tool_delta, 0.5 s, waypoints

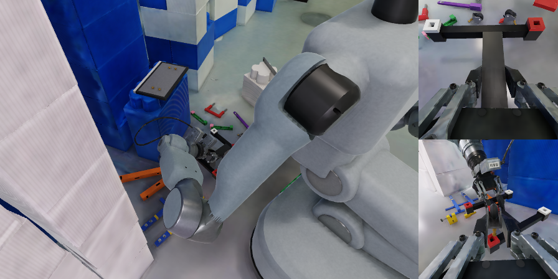R 144 819 714, -94 29 -20, -21 -1 98, 22. L 36 896 711, 53 71 47, 67 0 -75, 34. Camera 1000, 0 75 67, 100 0 0

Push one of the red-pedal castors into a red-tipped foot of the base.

R489498508500500500478 L500500500500500500466
